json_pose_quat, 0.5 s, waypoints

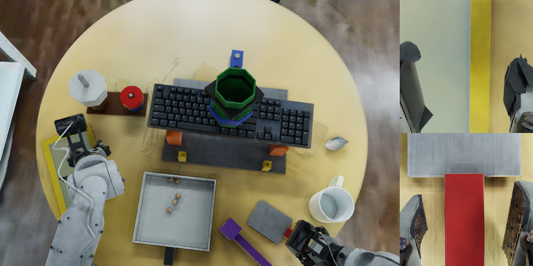R 266 -226 22, 28 57 -77, 90 -43 1, 55. L 408 365 65, 47 46 -75, 53 -83 -17, 52. Camera 221 22 918, 31 5 -95, 16 -99 0
{"right": {"position": [0.266, -0.226, 0.022], "rotation": [0.178, -0.796, -0.501, -0.290], "gripper": 0.055}, "left": {"position": [0.408, 0.365, 0.065], "rotation": [0.174, -0.906, -0.235, -0.305], "gripper": 0.052}}

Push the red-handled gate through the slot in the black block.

{"right": {"position": [0.267, -0.225, 0.019], "rotation": [0.181, -0.795, -0.500, -0.291], "gripper": 0.000}, "left": {"rotation": [0.175, -0.906, -0.234, -0.306], "gripper": 0.051}}
